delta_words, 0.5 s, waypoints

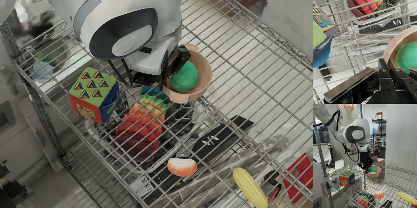R 9 768 499, 5 100 4, 89 -6 45, 5. Camera 842, 0 86 50, 100 0 0

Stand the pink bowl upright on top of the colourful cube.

R left 100 up 77 near 20 tipnear 1 close 5
